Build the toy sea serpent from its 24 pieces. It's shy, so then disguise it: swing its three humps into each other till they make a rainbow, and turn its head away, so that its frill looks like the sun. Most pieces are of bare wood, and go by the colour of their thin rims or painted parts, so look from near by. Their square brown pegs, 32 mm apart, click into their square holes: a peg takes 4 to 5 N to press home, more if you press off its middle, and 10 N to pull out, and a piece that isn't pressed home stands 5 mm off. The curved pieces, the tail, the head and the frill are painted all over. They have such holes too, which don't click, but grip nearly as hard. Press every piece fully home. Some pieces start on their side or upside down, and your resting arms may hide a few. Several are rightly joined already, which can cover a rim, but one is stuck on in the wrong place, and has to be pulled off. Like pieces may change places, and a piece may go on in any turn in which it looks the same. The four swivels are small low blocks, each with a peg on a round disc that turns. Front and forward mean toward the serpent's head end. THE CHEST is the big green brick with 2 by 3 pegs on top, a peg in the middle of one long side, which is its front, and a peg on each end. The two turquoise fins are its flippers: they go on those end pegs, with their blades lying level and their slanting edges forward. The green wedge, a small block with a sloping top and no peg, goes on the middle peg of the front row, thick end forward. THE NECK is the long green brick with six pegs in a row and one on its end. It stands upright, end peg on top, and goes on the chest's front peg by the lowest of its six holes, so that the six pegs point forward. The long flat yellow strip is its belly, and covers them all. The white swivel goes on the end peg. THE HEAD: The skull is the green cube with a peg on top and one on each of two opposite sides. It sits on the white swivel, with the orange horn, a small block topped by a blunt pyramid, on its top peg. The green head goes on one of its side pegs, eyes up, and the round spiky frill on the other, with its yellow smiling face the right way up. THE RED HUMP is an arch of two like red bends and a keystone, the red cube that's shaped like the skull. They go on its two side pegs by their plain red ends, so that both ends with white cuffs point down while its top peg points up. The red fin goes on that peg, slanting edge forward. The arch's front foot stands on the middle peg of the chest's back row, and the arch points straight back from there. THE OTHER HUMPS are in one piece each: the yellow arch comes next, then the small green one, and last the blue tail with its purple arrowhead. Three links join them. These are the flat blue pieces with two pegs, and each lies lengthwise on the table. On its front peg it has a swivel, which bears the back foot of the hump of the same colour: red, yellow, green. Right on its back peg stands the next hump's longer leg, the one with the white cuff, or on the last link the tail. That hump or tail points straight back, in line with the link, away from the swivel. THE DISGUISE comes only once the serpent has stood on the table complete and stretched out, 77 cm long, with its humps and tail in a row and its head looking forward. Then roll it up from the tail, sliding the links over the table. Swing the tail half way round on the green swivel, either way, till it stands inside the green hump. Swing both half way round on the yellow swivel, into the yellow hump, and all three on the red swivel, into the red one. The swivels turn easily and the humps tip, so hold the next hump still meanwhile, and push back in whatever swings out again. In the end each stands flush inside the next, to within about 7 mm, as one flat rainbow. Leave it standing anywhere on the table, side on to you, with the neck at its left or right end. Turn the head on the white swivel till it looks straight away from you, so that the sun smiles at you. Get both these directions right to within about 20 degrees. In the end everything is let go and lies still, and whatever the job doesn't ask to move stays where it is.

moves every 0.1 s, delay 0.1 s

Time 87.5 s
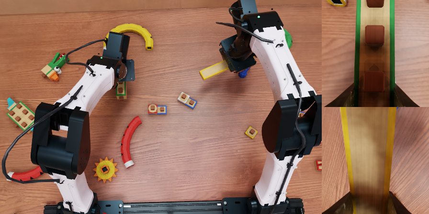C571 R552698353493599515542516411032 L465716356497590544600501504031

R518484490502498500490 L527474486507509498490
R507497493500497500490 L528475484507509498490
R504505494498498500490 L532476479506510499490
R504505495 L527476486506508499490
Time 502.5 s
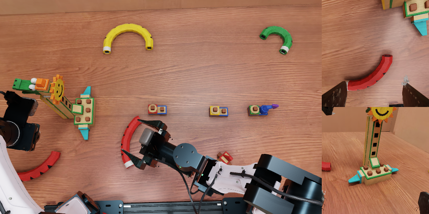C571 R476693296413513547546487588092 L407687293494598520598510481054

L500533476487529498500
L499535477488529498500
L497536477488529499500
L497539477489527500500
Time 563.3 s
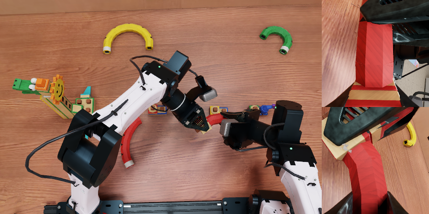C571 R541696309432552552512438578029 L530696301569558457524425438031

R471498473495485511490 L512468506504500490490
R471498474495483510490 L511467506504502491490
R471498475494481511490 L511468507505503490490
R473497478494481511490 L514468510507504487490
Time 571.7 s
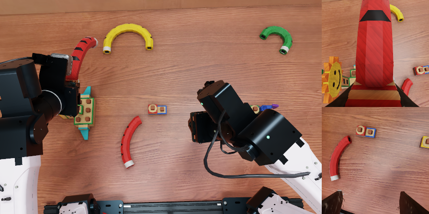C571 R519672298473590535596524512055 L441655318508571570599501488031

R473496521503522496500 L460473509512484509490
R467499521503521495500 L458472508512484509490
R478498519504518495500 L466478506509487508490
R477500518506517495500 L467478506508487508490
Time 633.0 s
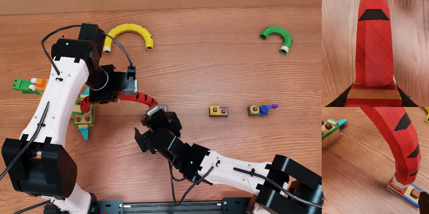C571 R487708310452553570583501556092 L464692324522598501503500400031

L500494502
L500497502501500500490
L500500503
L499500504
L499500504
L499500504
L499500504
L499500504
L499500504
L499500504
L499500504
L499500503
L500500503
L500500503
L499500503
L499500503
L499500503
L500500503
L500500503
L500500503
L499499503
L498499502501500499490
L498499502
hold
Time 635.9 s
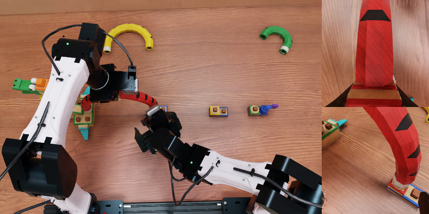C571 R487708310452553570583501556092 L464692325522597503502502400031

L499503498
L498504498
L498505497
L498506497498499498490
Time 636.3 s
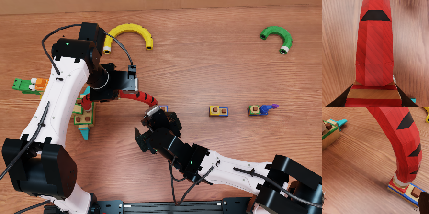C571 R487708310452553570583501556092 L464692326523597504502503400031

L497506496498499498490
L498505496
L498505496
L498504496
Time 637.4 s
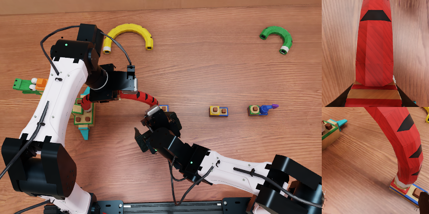C571 R487708310452553570583501556092 L465693326526597503502503400031

L497502497
L497502497
L496502497
L497502497
L497502497
L497502497
L497502497
L500497495500500500490
L503491493
L502491493
L502491495
L502491496
L502491496
L503494495500501500490
L503497495
L504498495499501500490
L503499495
L503499496
L504500496
L504501496
L502501496497500499490
L500502496497499498490
L499503497497499497490
L499503497496499497490
L499503497497500498490
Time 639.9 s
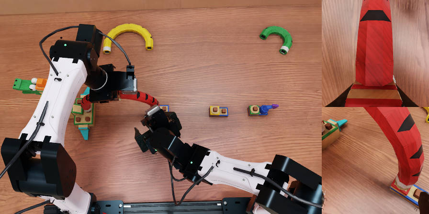C571 R487708310452553570583501556092 L465693325527596503502502400031

L500504497497500498490
L500504497497499499490
L500504497496499499490
L500504497496499499490
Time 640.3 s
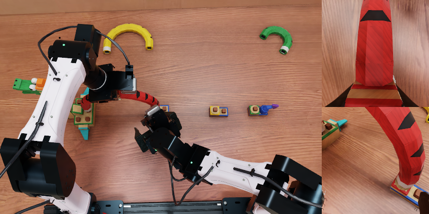C571 R487708310452553570583501556092 L465693325528596503502502400031

L500504497497500499490
L500504497497500499490
L500504497496500500490
L500504497496499500490
L500504497497499500490
L500504497497499500490
L500504497496500500490
L500504497497500500490
L501493495501500500490
L503481492505500499490
L503481492504500499490
L503482494504500499490
L503486498504500499490
L503487499504500499490
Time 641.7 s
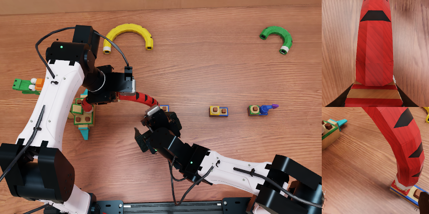C571 R487708310452553570583501556092 L464691324528596503502503400031

L503493498501500500490
L504497497499500500490
L504500498498501500490
L504503499497501500490
L504504499497501500490
L504503500
L505500500
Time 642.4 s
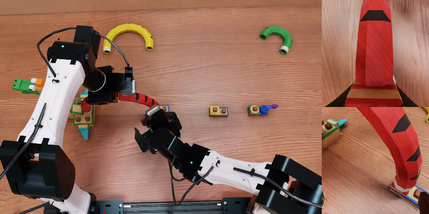C571 R487708310452553570583501556092 L464692324528596501502501400031

L505501500
L505502500498500499490
L505503500
L505505500497501499490
L504505500497500498490
L502504500497499498490
L502504500497499498490
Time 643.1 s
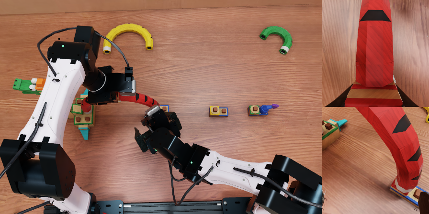C571 R487708310452553570583501556092 L464693324528596501502500400031

L503504500497500498490
L503504500497500498490
L503504500497500498490
L503504500497499499490
L503504500497499499490
L503504500497500499490
L503503500497500499490
L503504500497500499490
L503503501
L503503501
L503503501
L503503501
L502493500502500499490
L500483499506500499490
L500478497508500499490
L500473496509500499490
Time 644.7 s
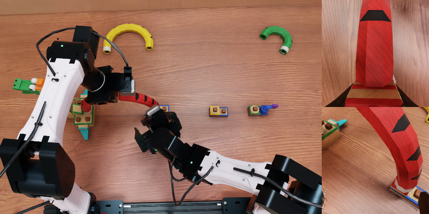C571 R487708310452553570583501556092 L464693324529596501502500400031

L501475497508500499490
L502481498506500499490
L502486499504500499490
L502488499504500500490
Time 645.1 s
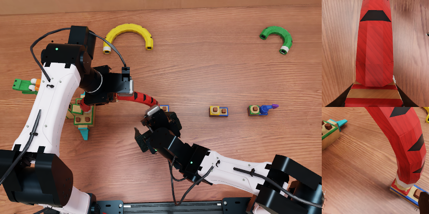C571 R487708310452553570583501556092 L463689323530595505502505400031

L502488499504500500490
L502488499504500499490
L502487499504500499490
L503487499504500499490
L503487499504500499490
L503487499504500499490
L503487499504500499490
L503487499504501499490
L502488500503500499490
L502492500
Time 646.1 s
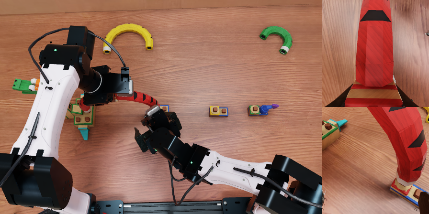C571 R487708310452553570583501556092 L463688323529595507502507400031

L503494501
L503494501
L502494501
L502494501
L503494501
L503494501
L503494501
L502494501
L502494501
L503494502
R504509496496504503500 L503480506504500499490
R508518493493508505500 L503465511505500499490
R509521493492509505500 L504463514506500499490
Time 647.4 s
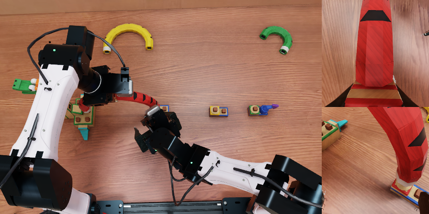C571 R487708310451552570583503556092 L463686322529595506502506400031

R512523493490512507500 L507483515500500502490
R510518495490515511500 L510508510490499506490
R509514495491515513500 L508525508488499506490
R509513496492514511500 L505530508492499504490
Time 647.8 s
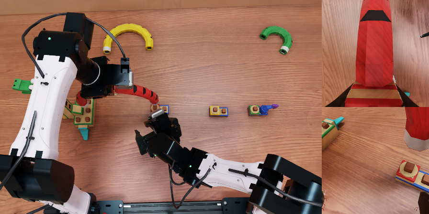C571 R488712308453554570587515547092 L464680324527596504502504400031

R510512497493512508500 L501526505496499503490
R509511498494511507500 L500525502496500502490
R508509499496508505500 L500522500496500502490
R507505500498506503500 L501515501
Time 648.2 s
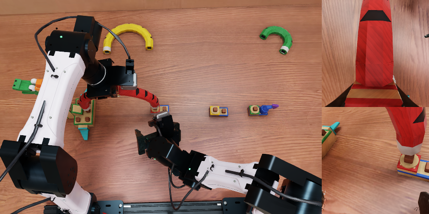C571 R488713307454553571589527538092 L465686325525597501503500400031

R505502501499504502500 L501509501498500501490
R504499501500503501500 L502506501
R502497501500503502500 L502505501500500501490
R501494502501503502500 L502504501
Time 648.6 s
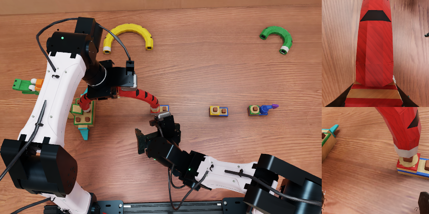C571 R488713307454553572589529535092 L465687325525597501503500400031

R499492503501502503500 L502503501
R499492503501502502500 L502501501
R499492503501502502500 L502501501
R499492503501502502500 L502501501
R499492503501502503500 L502501501
R499492503501502503500 L502501501
R499492503501502502500 L502501501
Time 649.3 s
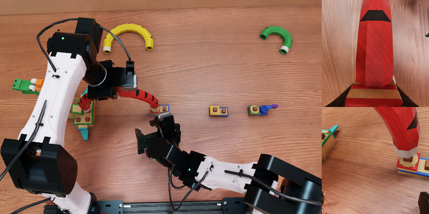C571 R488713307454553572589530535092 L465688325525597500503500400031

R499492503501502502500
R499492503501502502500
R499492503501502502500
R499492503501502502500
R499492503501502502500
R499492503501502502500
R499491503502502503500
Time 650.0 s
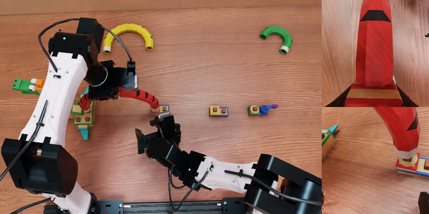C571 R488713307455553572589530534092 L465688325524597501503500400031

R498491503502501503500
R498492502
R498493501
R498493501
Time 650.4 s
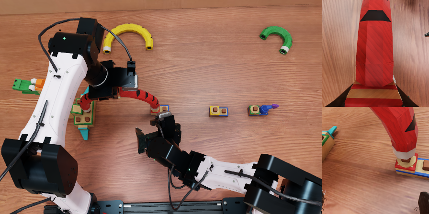C571 R488713308455552573589530533092 L465688325524597501503500400031

R498493501 L500503501
R498493501 L501505502501500501490
R498493501 L501508502
R498493501 L500511499
R498493501 L499510496
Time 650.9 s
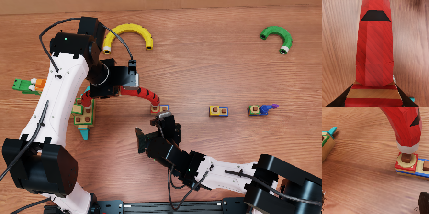C571 R488713308455552573589530533092 L466688327524597504503503400031

R498493501 L499508496
R498493501 L499506496
R498493501 L499506496
R498494501 L499506496
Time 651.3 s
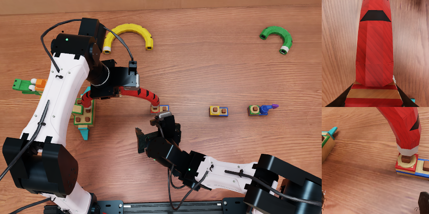C571 R488712308455552573589530533092 L466689326524597503503503400031

R499496501 L499505496
R499498500 L499505496
L499504497
L499504497
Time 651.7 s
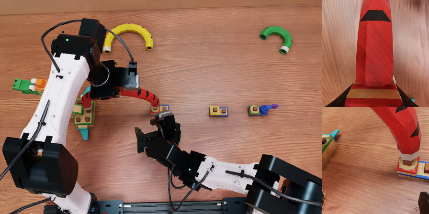C571 R488712308455551573589531534092 L466690326524597503503502400031

L499504497
L499504497
L499503497
L499503498
L499502498
L499502498
L500502498
L500502499
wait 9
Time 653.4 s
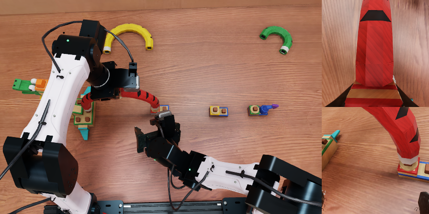C571 R488711308454551573589531534092 L465690326523597502503501400031

L499500499
L499500499499499499490
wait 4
L500501500
L501502501501500500490
L501503500
L501502500500500500490
L500501498
L499501498
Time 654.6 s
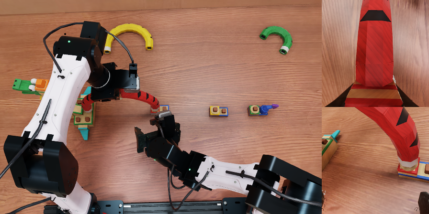C571 R488711308454551573589531534092 L465692325523597501504500400031

L499502497499500500490
L499502497
L500500498
L500500498
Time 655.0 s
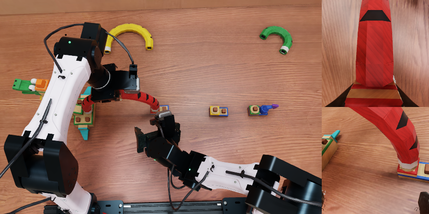C571 R488711308454551573589531534092 L465693325523597500504499400031

hold
hold
hold
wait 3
L500498499
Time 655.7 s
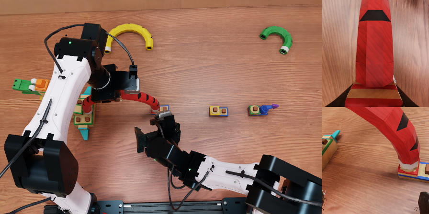C571 R488711308454551573589531534092 L465693325523597500504499400031

L500498499
L500498499
L500498499
hold
L499503499499500501490
L498508500498500502490
L496512499496500503490
L494515498495500504490
L494515498495500504490
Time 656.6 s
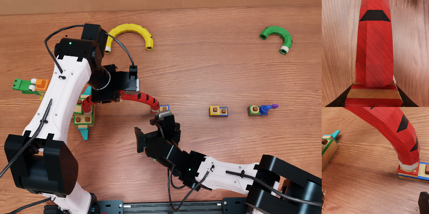C571 R488711308454551573589531534092 L465694325523597500504499400031

L494515498495500504490
L495514499495500504490
L495514499495500504490
L498499499500501502490
L501483498505501500490
L500484499505501500490
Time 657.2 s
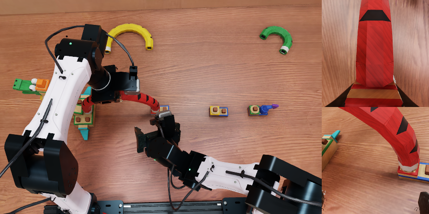C571 R488711308454551573589531534092 L465694324523597500504499400031

L500485500505501500490
L500490501504501501490
L500493501
L500496501501501501490
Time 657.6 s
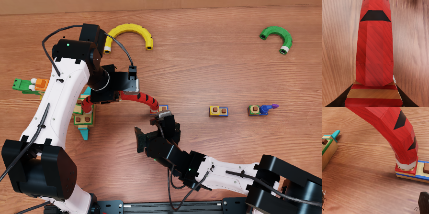C571 R488711308454551573589531534092 L465692324523597502504501400031

L500499500500501502490
L500502501499501502490
L499503501
L499503502
L498503503
L498503503
L498503503
L499503502
L499503502
L498503502
L498503502
L498502502
L499502502
L499502503
L499503503
L498502503
L498502503
L499502503
L499503503
L499502503
L497502504500500501490
L495501505501499500490
L496501504
L497501503
L497500504
L497499504
